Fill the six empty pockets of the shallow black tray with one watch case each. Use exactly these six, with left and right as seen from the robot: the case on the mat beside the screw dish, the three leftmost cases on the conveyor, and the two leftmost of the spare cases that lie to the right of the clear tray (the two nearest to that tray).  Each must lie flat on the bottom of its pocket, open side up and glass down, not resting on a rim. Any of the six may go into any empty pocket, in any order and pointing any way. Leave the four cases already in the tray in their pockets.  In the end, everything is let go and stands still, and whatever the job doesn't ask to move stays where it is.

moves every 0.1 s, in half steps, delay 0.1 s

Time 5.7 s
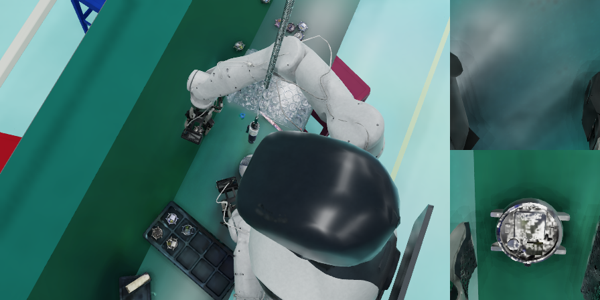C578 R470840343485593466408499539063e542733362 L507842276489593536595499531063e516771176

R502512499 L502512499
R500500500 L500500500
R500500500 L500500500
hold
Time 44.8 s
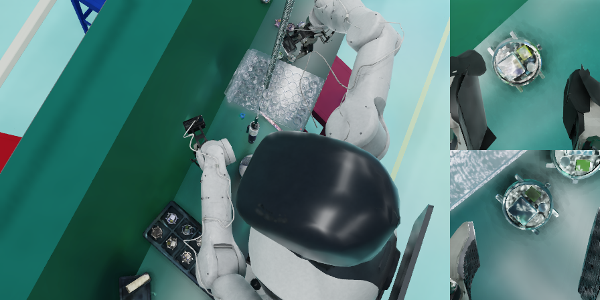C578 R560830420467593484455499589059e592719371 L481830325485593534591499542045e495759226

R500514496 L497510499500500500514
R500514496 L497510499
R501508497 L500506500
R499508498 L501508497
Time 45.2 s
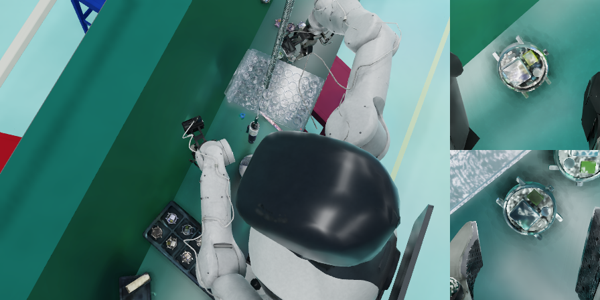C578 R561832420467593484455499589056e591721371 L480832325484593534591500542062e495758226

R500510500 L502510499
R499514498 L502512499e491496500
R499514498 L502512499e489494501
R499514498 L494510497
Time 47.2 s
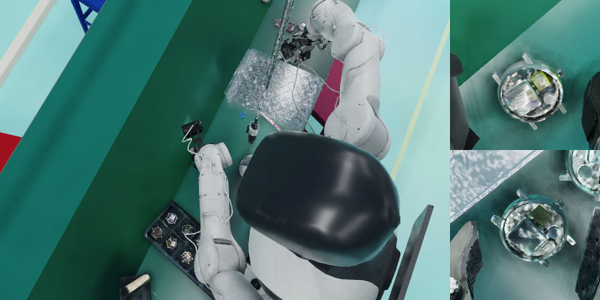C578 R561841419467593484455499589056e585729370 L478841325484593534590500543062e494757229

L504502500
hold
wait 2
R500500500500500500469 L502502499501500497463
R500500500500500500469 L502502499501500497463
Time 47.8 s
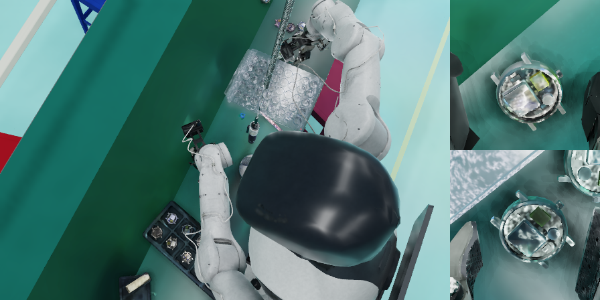C578 R560841419467593484455499589050e585729370 L479841325485593534591499542056e494757229

R500500500500500500480 L499502498500500500475
R500500500500500500482 L499502498500500500489
R500500500500500500482 L499500498500500500489
R500500500500500500482 L499500498500500500489
R500474500 L500476500
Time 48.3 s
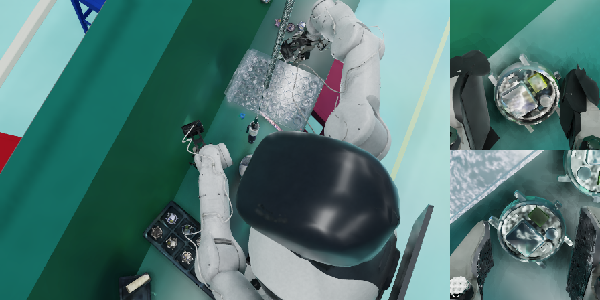C578 R560841419467593484455499589044e586728370 L479842325485593535591499542037e494757229

R500450500 L500450500
R479438491499494503490 L499442494501498502490
R457444475500488504490 L498446483501496502490
R425452458500484504490 L502452458502492499490
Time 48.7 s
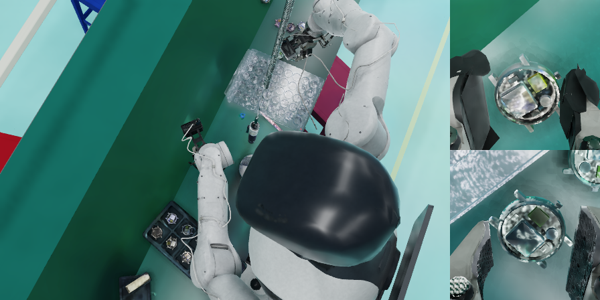C578 R560833417469594483452500588044e591720371 L479834323485593533590499544037e491757224

R409456449499480503490 L504452441503490501490
R389466437500476504490 L509464420500490500490
R385474435500476504490 L515472415502490499490
R386482428497476504490 L514486408502490499490
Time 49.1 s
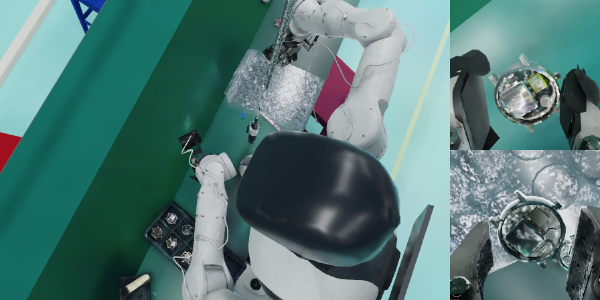C578 R543826406472594479440500580044e594715371 L480825310482593532586499551037e486760211

R384488424500474504490 L515492406500490500490
R388494419499474503490 L515498406500490500490
R394494417499474503490 L516500407502490499490
R400496411499474503490 L514504404499488498490
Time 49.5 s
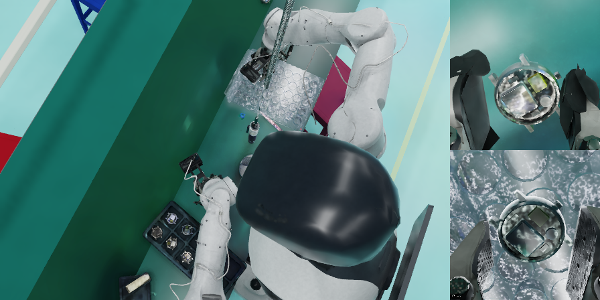C578 R522825391475593474427500569044e589717372 L482824291479593531582499558037e485763193

R406496405499474503490 L514502404499488498490e531506410
R413496397499474503490 L515502406500490500490e541506407
R418496394499474503490 L518506404501488497490
R425498390499474503490 L514504404501488497490
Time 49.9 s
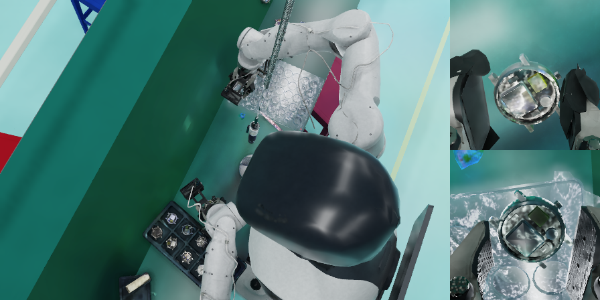C578 R504826371480593470416500555044e579721373 L484825272477593529577499564037e490763175

R429498389499474503490 L514504404499488498490
R436500385501474502490 L512506405500488500490e562482412
R437502384501474502490 L514508404500488500490e575478412
R443506385498474501490 L518516404498486496490
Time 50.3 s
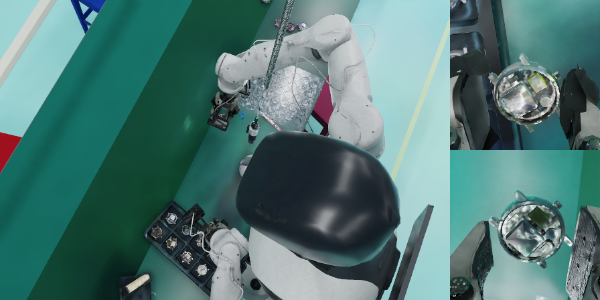C578 R491827349486593467408500539044e567725372 L485826253474592528571499570037e498759157

R447512392498476501490 L515518410499488498490
R453516414500480500490 L510518426499490498490
R461518432500484500490 L508520439499492498490e554474457
R472516456500490500490 L504516461e554488473
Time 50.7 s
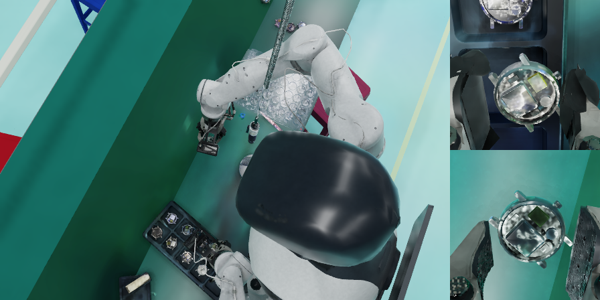C578 R481829328490593464403499524043e554731368 L487829237473593526566499575037e506752144

R480516472500492500490 L509514470499494498490
R493510490 L504508486
R499504498 L501504493
hold
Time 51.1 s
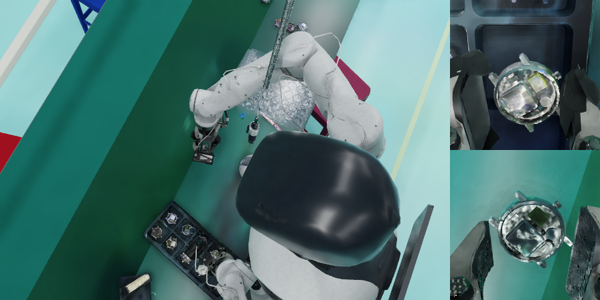C578 R477832323492593463402499520043e549733365 L489831232473593525564498577037e513750141

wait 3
R500504500 L498504501
R500508500 L498510501
R502512499 L497512504
R500512500 L497512504e524510507
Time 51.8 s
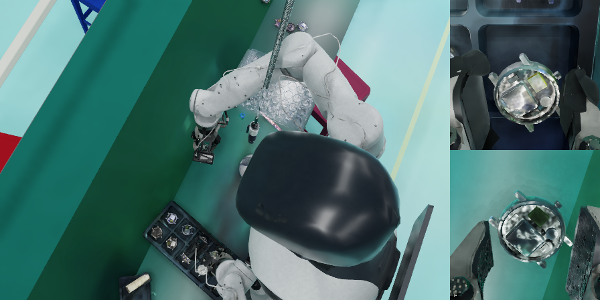C578 R477833323492593464402499519043e548733365 L488833232472593524563499577037e513750141

R500512500e483488498 L497512504e529510507
R497512499e481484499 L503514501
R497510504 L501514502
R495508503 L497512504
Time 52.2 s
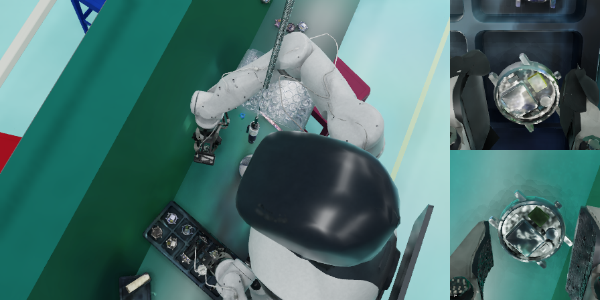C578 R478835323493593463402500519043e546732364 L488835232472593524563499577037e517752142

R496510502 L497512504
R497512499 L498512505e518508508
R500514500e485492497 L498512505e521510509
R500512500e483490498 L501514502
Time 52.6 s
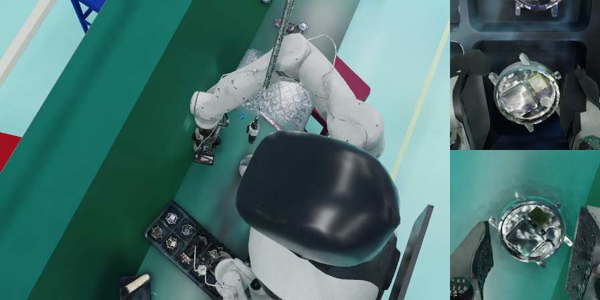C578 R478838323492593463402500520043e545733364 L487838232472593525564499577037e518753143

R497508504 L498514501
R494508501 L497512504
R496506500 L500508504
L498502505
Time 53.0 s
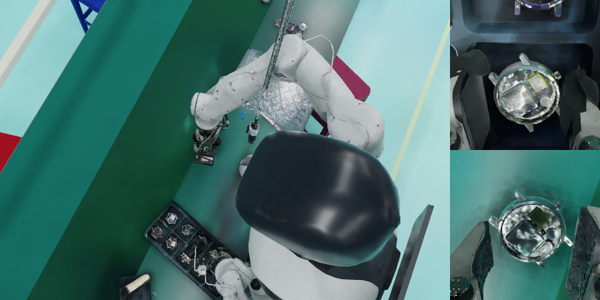C578 R478840323492593464402500519043e543732363 L487841232472593524563499577037e520754144

L497498504
L497498504
L499498503
L499498503
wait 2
R500500500500500500517 L499500503500500500514
R500500500500500500517 L499500503500500500507
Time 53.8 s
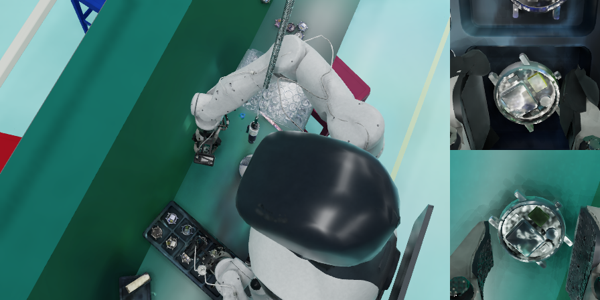C578 R478840323492593464402499520045e543732363 L487841232472593524563499577038e520754144

R500500500500500500514
hold
hold
hold
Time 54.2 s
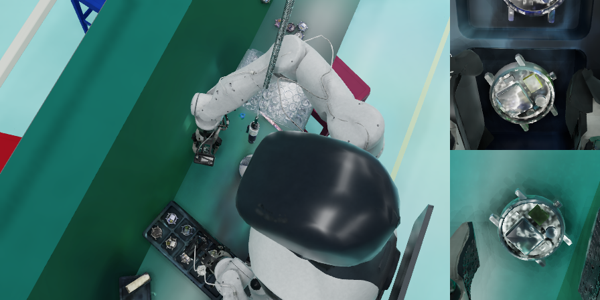C578 R478840323492593464402499520060e543732363 L487841233472593525563498577044e520754144

hold
R500474500 L500476500
R500450500 L500450500
R505436518503504501500 L498440513501504502500
R513436536504506500500 L495446525501508502500
R532440567506508499500 L493450554503510501500e490524528
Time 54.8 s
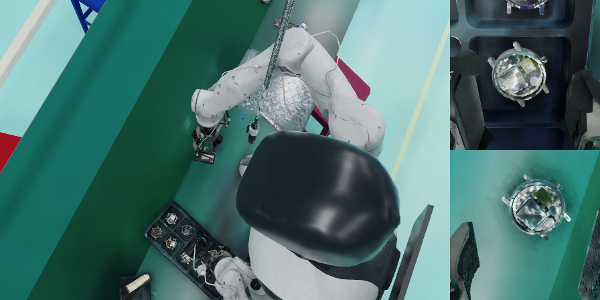C578 R479832325492593465402500521060e547728366 L487832234473593524565499576044e518754144

R540444590506510499500 L491450575503512501500e488540550
R551460611508514498500 L491460598503514501500
R557474619510514497500 L489470606503516501500
R566486621509512495500 L488484609503516501500
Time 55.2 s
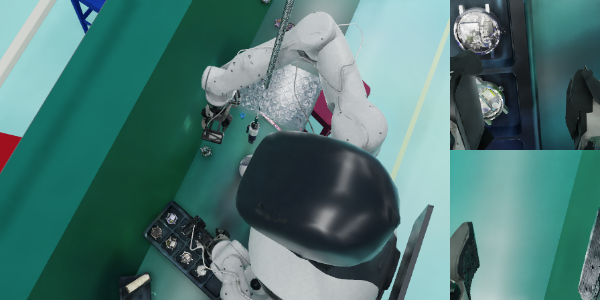C578 R488823344491595471404500528060e560720372 L486824249476593527572499570044e514761154

R565490620507514496500 L486492610501516502500
R570498621510516497500 L488498609501516502500
R574500619510514497500 L488500609501514502500
R580502614509514495500 L488502604500514500500
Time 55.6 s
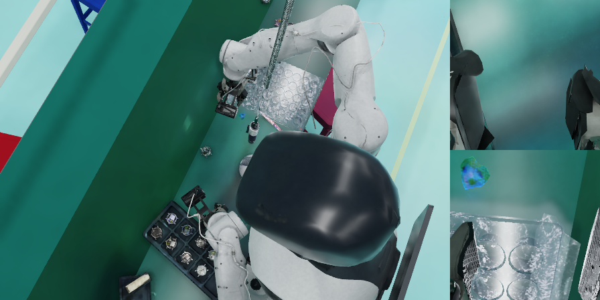C578 R502822368492597477407500536060e573717374 L485823271479593530579499561044e508769174

R580502614509514495500 L489502606501516502500
R587502610509514495500 L489504606501516502500
R589502606509516495500 L491504605500516500500
R595504605507516496500 L489504606500514500500
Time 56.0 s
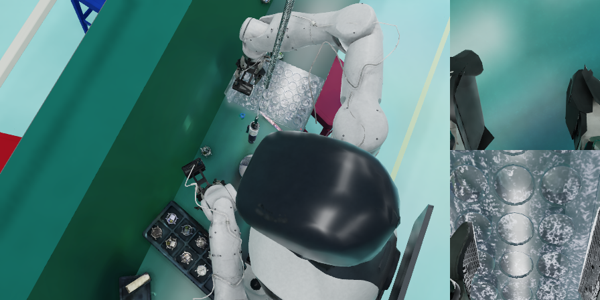C578 R518823390493598484410501544060e582715373 L483824292482593532586499552044e503770193

R596506603508514498500 L487506607501514502500
R596512598509514495500 L491512601500514500500
R592516591509514495500 L490516594500514500500
R576520577507512496500 L489520576500510500500
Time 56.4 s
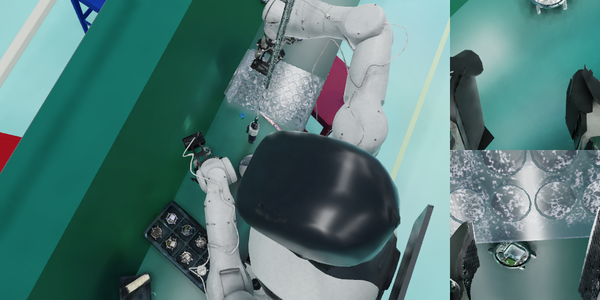C578 R536824410493599490415499552060e587714373 L482826313486593535591498542044e501767212

R566522564506510494500 L489520560498508501500
R542520543504506495500 L494520540498506501500e484474543
R528516530 L496514530e484478529
R513508516 L492508511
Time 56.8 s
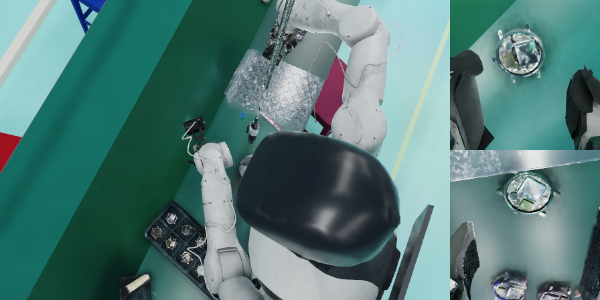C578 R547828421494600494418499557060e585716373 L481829324488593535593498537044e499762224

R507504505 L497502504
hold
hold
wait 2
R499504498500500500495 L500506500500502500519
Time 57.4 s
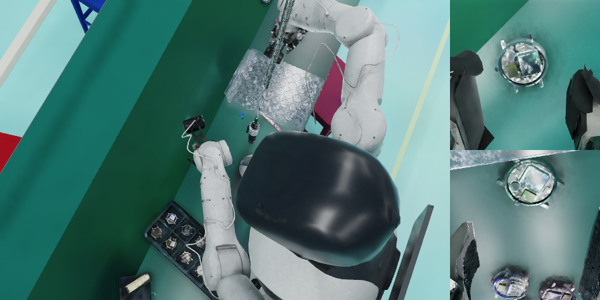C578 R548829423495600494418499557060e584717373 L480830325487593535593499537044e498760226

R499508498498500501495 L498510501500502500519
R501508497 L497512499500500500512
R502508499498498501500 L498512501
R500506500 L501510502
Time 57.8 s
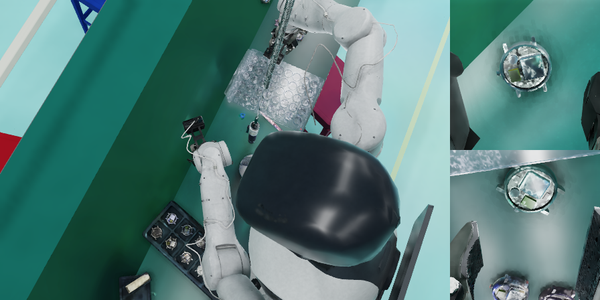C578 R548830422494600493418499557055e583718373 L480832325487593535593499536062e498760226

R502508499 L503510501e489494501
R502508499498498501500 L503510501e487494500
R502510499 L492512498
R503510501498498501500 L494514497
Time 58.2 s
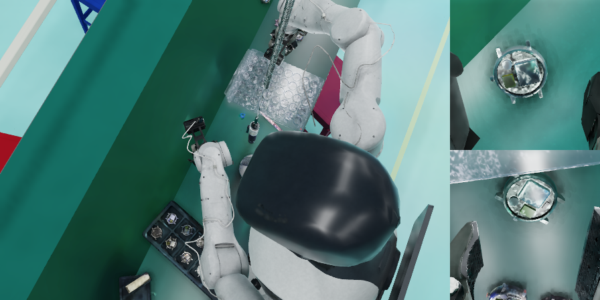C578 R548832422493599492417499556055e581719373 L480834326487593535593499536062e497759226

R502510499 L499514498
R503508501498498501500 L503514501
R502508499 L503514501
R503510501496498502500 L502514499
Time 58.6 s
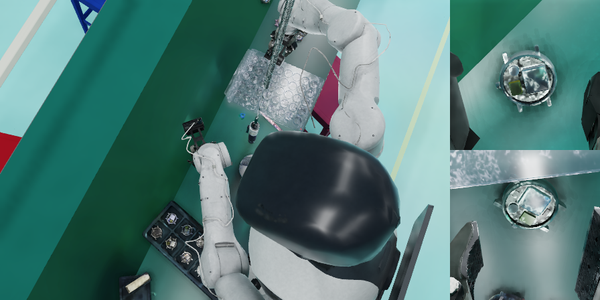C578 R547834422492599490416499555055e579720373 L479837325487593535593499537062e497759227

R502512499 L503512501
R503514501498498501500 L504512500e490494503
R502514499496496502500e477512499 L504512500e490494503
R503514501 L494512497
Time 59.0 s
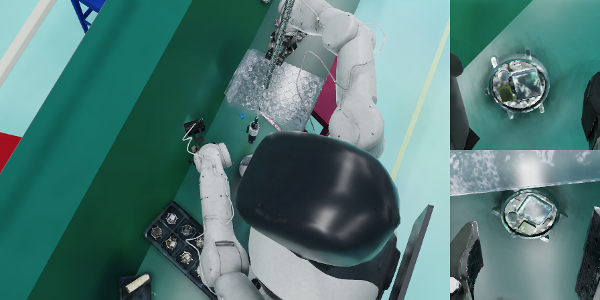C578 R547836421491599488415499553055e577723373 L480839326488593536593498536062e497759228

R505506504 L496508497
R501506502 L500506500
R500510500 L502506504
R500514500 L501506502
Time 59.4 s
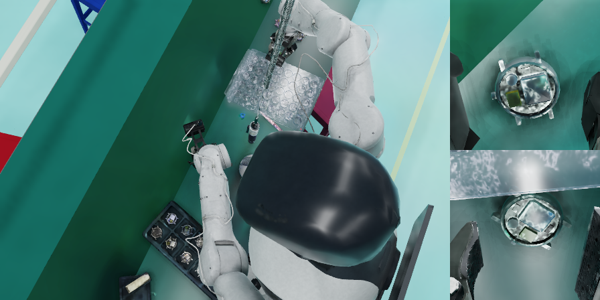C578 R548838421491599487415499552055e574725372 L479841325487593535593499537062e496758228

R500510500 L501504502
R500508500
R498506501
R498504501 Le488496499
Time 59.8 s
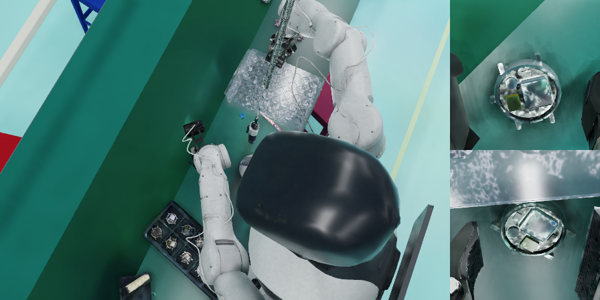C578 R548840421491599487415499552055e572727372 L479842325487593535593499537062e496758229

Le488496499
L494500497
hold
L504502498
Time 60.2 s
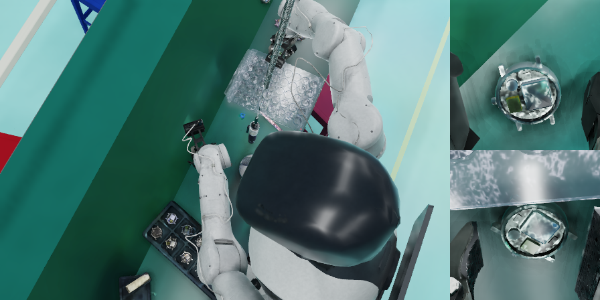C578 R548841421491599487415499552055e572727371 L479841326487593535593500536062e495757229

L504502498
hold
hold
hold
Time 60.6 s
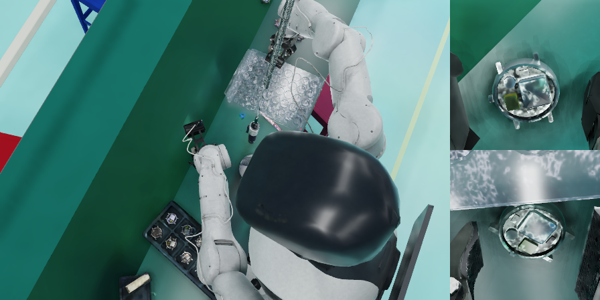C578 R548841421491599487415499552055e572727371 L480842325487593535593499536062e495758228

hold
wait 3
R500500500498500501470 L500500500500500500463
R500500500498500501470 L500500500500500500463
R503500501500498500480 L500500500500500500476
